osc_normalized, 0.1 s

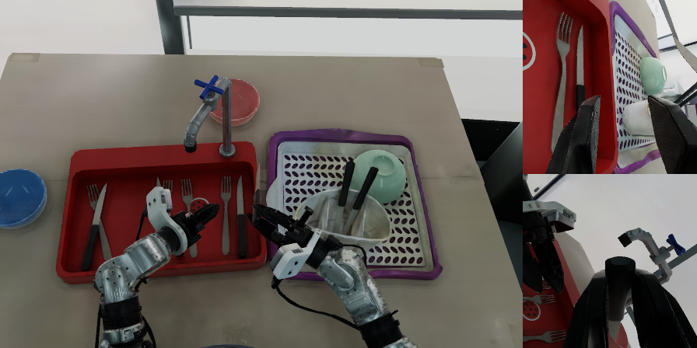R 346 -35 221, 54 83 13, 43 -40 81, 16. L 403 47 119, 70 -60 -38, -2 -55 83, 35. Camera 12 2 885, 52 -6 -85, -3 -100 6

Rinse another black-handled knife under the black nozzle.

[0.007, -0.040, 0.044, 0.054, 0.099, -0.022, 1.00, 0.006, -0.024, -0.023, 0.089, 0.017, -0.007, 0.13]
